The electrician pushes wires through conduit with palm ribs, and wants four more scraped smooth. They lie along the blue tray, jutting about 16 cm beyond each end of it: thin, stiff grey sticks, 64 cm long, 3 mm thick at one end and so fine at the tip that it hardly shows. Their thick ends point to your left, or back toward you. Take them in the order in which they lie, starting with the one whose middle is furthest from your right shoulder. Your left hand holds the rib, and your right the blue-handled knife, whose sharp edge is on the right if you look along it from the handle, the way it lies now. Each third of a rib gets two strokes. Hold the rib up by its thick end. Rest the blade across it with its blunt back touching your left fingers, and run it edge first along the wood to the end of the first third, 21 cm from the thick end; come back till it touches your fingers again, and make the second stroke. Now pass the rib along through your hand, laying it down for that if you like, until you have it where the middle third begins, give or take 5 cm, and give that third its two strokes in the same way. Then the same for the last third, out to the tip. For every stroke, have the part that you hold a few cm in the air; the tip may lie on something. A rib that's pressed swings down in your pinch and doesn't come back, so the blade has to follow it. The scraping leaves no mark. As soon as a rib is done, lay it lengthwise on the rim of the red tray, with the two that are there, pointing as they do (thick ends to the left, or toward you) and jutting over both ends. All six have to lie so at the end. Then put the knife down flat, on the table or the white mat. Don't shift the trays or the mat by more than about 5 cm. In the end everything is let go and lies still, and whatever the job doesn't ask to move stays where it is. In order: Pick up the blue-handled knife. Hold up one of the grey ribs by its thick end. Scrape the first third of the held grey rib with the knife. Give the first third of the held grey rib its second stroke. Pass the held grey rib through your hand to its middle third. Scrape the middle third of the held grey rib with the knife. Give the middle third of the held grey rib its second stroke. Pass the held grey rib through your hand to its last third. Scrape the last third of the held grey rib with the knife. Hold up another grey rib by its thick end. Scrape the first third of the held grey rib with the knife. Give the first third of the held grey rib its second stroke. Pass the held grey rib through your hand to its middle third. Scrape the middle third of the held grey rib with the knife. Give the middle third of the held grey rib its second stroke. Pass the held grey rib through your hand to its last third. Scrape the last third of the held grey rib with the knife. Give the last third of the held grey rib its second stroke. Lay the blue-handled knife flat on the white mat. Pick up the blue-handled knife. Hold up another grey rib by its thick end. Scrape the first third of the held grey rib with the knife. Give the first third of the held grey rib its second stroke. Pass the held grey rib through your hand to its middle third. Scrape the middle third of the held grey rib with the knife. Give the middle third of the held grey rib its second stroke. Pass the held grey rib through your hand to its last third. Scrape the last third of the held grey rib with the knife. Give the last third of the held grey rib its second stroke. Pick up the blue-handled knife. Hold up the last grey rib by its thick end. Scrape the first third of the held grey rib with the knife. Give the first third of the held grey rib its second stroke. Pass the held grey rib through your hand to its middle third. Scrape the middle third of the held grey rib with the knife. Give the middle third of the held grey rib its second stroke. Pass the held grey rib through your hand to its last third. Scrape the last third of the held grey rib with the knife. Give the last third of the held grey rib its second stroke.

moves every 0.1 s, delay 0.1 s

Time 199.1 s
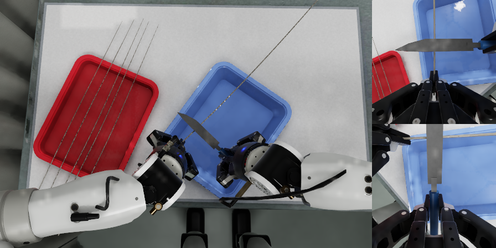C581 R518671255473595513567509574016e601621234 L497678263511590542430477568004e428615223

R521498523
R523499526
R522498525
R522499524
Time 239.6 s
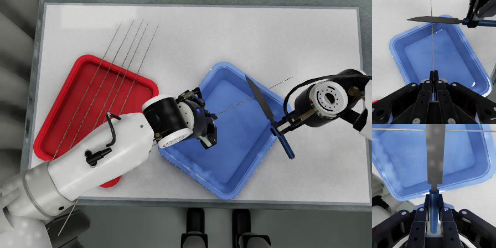C581 R550676272472593478582535545015e613606238 L517675276542588523454499589004e439619229

R523509510499501501490e504508495
R527512513e502510495
R533516514498501501490
R522510509
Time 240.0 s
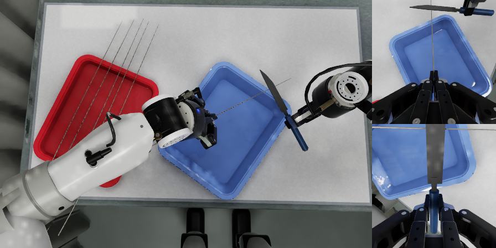C581 R560680276470592477581538545015e615608236 L517675276542588523454499589004e439619229

R520510509499501501490
R525513512499501502490
R525513511
R520509509
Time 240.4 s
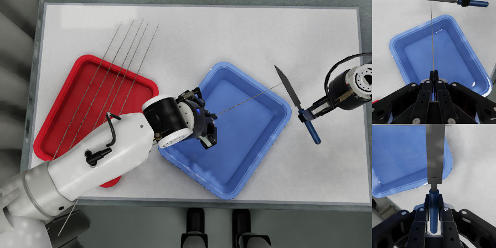C581 R570686281467591476580541544015e613611236 L517675276542588523454499589004e439619229

R519507509
R513491505
R504474501
R504463503 L495501502501498498500
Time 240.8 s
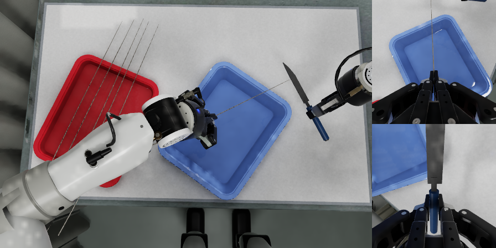C581 R574683283467591475580541543015e613609236 L517675276542588523454499589004e438619229

R505462503 L490502504503496496500
R505462502 L484504504503494496500
R504477502 L489503502501496498500
R504480502 L480506505503493497500
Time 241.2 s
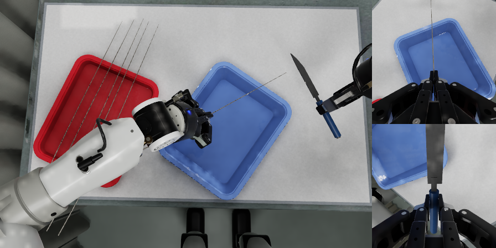C581 R574670283467591475580541544015e619603236 L514676278545585527450499586004e435619226

R503475500 L470508510506488494500
R504477502 L471510506503490496500
R504490502 L472511505502491497500
R503498501 L469511509504488496500
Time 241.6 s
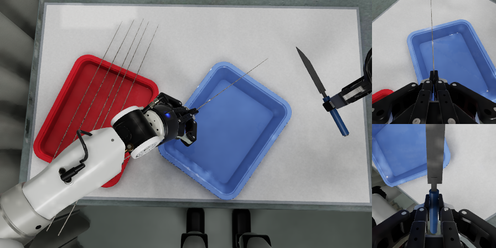C581 R574663283467591475580541544015e621599236 L505678282548579539438498579004e428621219

R503499501 L466512508503488497500
R503499501e500491503 L468514507503489498500
R503499501e500490503 L466515509503487499500
R505499502 L466515507502488499500
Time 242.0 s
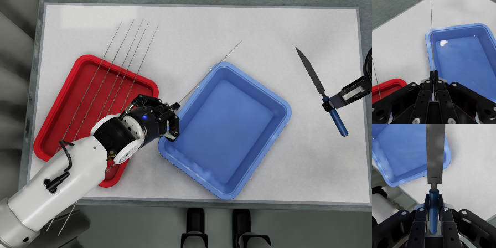C581 R574662283467591475580541544015e621598236 L493683286543574552425497566004e424622213

R502500500 L467516508502488499500
L466518509502488500500
L467519507502488500500
L468521507501489500500e502510489
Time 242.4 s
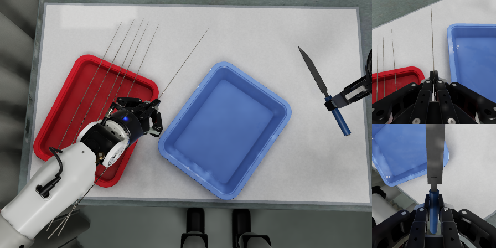C581 R575663283467591475581540543015e621597236 L482688290536572560416497555004e423623209

L469525507501489501500
Re498492503 L475525506501490500500
Re498492503 L480528504500492500500
R502499501 L482531504500493500500
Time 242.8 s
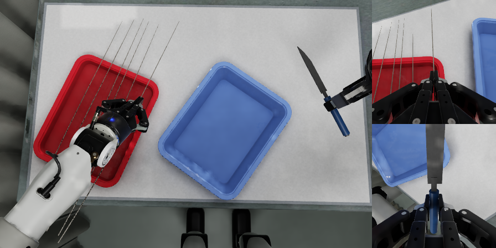C581 R575662283467591476581540543015e621596237 L470698294526570566409495541004e425627206

L490521501499496500500
L496519499
L498521500
L499519499
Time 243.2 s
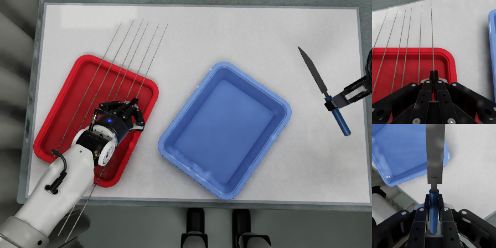C581 R575663283467591475581540543015e621595237 L467706295524570567407496537004e428630206

L500514499
L499508499500500501514
L499503499500500501511
L499501499500500500507
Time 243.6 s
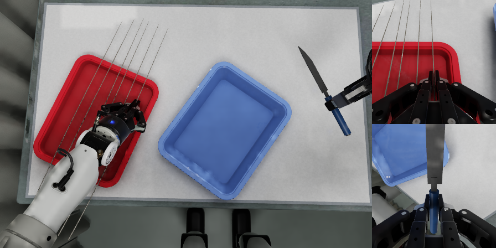C581 R575663283467591475581540543015e621595237 L467710295523570567407495537014e430632207

hold
L499501499
L499501499
L499490499
L499480499
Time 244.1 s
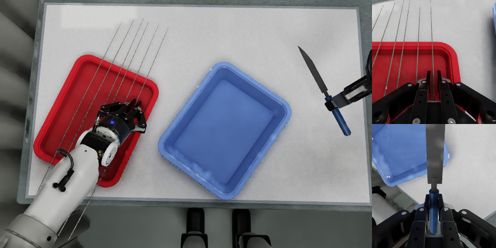C581 R575663283467591475581540543015e621594237 L467710295524570567407496538014e430632207

Re498494503 L498483501
Re498493503 L497486501
L499485501
L498483502
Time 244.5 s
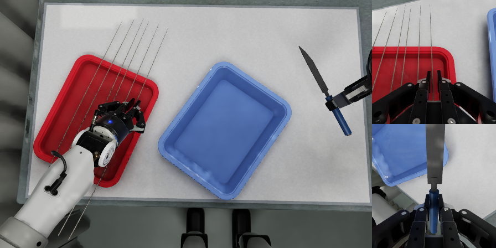C581 R575662283468591476581540543015e621593237 L467704294524571567407496538014e427630206

L498486502
L498489502
L499490502
L499491502
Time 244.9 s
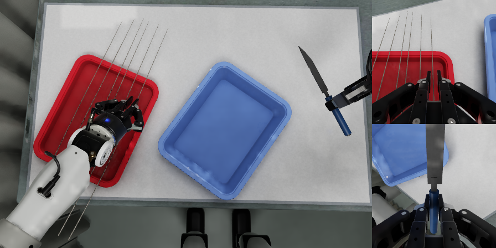C581 R575663283467591475581540543015e621593237 L467699294524571567407496538014e424628205

L499491501
L499491501
L499492501
L498495502
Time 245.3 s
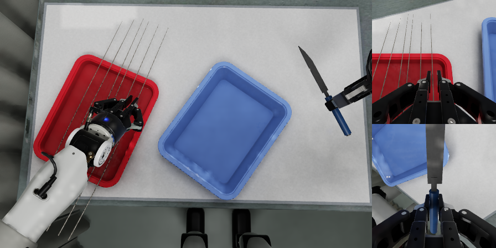C581 R575662283467591475581540543015e621593237 L467696294524571567407496538014e423627205

L498498502
L499498502
L499498501
L500498501
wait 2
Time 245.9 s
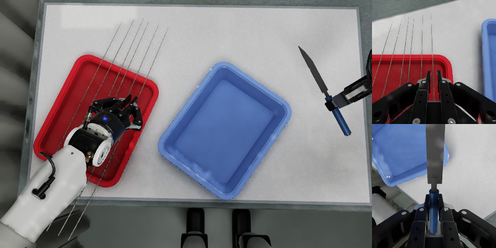C581 R575662283467591475581540543015e621593237 L467696294524570567407496537014e423626205

hold
R506502497501500496490 L501491499
R513505494503501492490 L502482499
R522513492504502488490 L508474495
R526520490505503485490 L514470491
R518515492503502490490 L512480493
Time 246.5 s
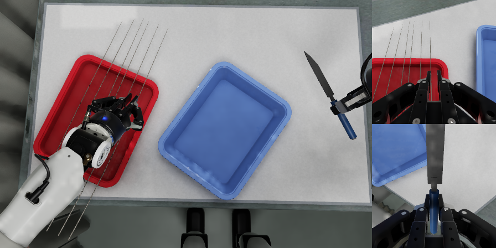C581 R581667281480596480586527543015e624592236 L469688293523571567407495537014e421624204

R514518493502501492490 L512486492500500500526
R516527494503502491490 L517486488500500500526
R516532490502502491490 L521484487500501500516
R512533492502502492490 L521487485500500500523
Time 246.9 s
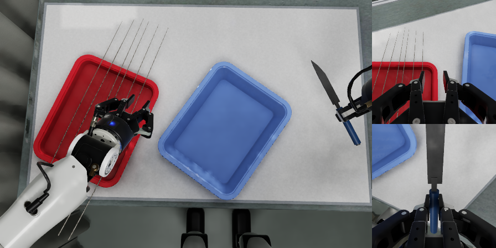C581 R588678279494599486590511541015e625594234 L476680288523571567407496537039e419622203

R509535493501501493490 L523488484500500500521
R508534494500501495490 L524491484500501500513
R507533495500501496490e493524497 L527491483
R505533496500501496490e491526497 L530491481
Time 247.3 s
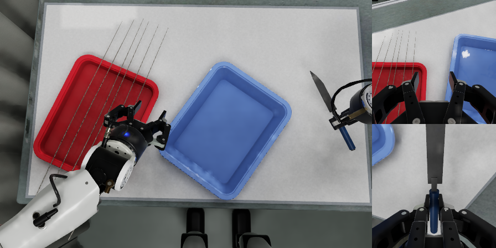C581 R592692277502599488592503540015e622601234 L484675283522570568407495536059e420623204

R501526495 L525493485
R501524496 L526494485
R502525498501500499490 L529493482
R501519497 L525495486
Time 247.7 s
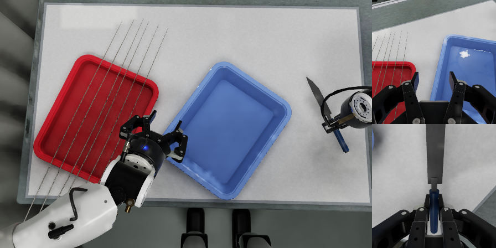C581 R592701277504599488592501539015e619607234 L493672277522570568407494536059e423626205

R500515497 L519496490e511513499
R501516499 L518496489e513515498
R500515498 L515499490
R500511498 L507501496
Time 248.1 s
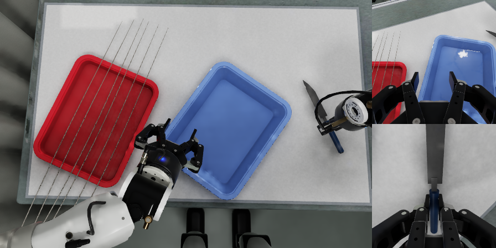C581 R593708276504599489592501539015e616612234 L501670272523570568407495537059e427630206

R500506499500500499521 L501502499
R500503498500500499521 L501501499
R501502498499500500517 L501501499
L501501499
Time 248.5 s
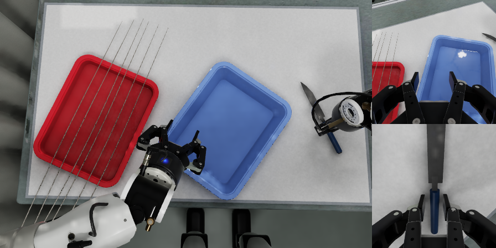C581 R592710276504599489592500539034e614613234 L501670272523570568407495537059e427631206

hold
hold
hold
R500487499
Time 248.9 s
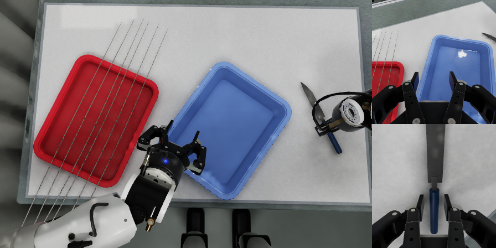C581 R593710276504599488592501539035e616612234 L501670272523570567407495537059e428631206

R500474499
R502464501 Le504507494
R502462498 Le504508493
R502463498
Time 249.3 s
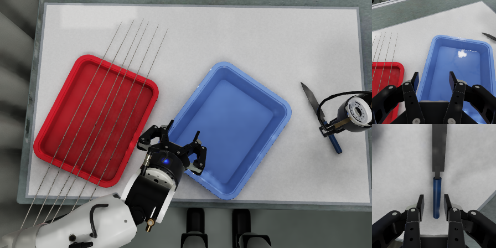C581 R592698274505599487592501540035e621606233 L501670272523570567407495537059e428632205

R503465495501501500525e522483491
R502469493501500500525e521486489
R502475492501500501516
R502480494 Le504507494
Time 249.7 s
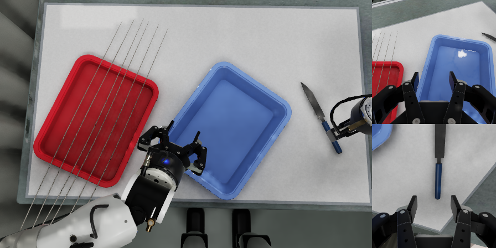C581 R592687271505599488592501540057e628600230 L501670272523570567407495537059e428633204

R502486497 Le504508493
R501489496 L501502499
R501490495
R502491496
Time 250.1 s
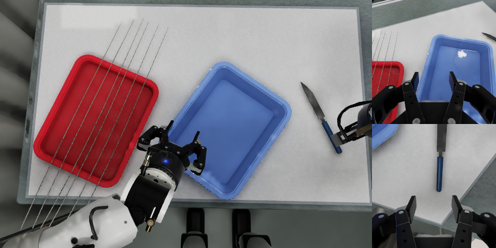C581 R592682269504599488592501540059e631597229 L501670272523570567407495537059e429634203

R502492497
R501493497
R501493497
R501493497 Le503505495
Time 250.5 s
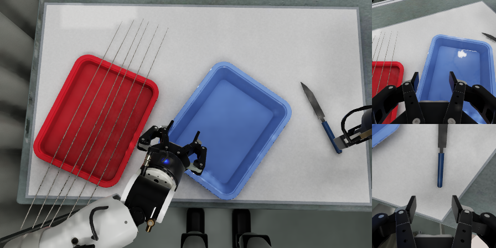C581 R592679267504599488592501540059e633595227 L501670272523570567407495537059e429634202

R501494497 Le504506495
R501496499
R501498501
R501499501
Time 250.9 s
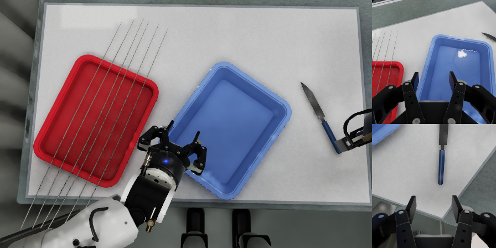C581 R592678266504599488592501540059e634594227 L501670272523570567407495537059e430636201

R501499501
R501499501
R501499501
hold
hold
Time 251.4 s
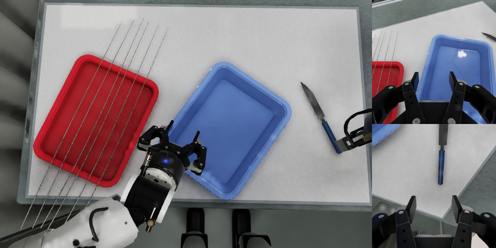C581 R592678266504599488592501540059e634594227 L501670272523570567407495537059e430636201

hold
hold
hold
hold
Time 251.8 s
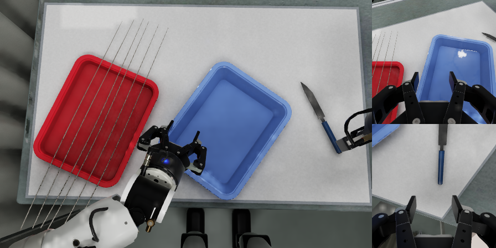C581 R592678266504599488592501540059e634594226 L501670272523570567407495537059e430636201

hold
hold
hold
hold
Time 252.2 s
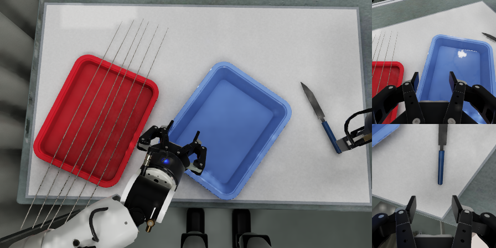C581 R592678266504599488592501540059e634594226 L501670272523570567407495537059e430636201

hold
hold
hold
hold
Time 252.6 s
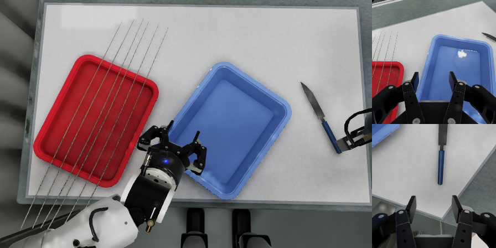C581 R592678266504599488592501540059e634594226 L501670272523570567407495537059e430636201

done
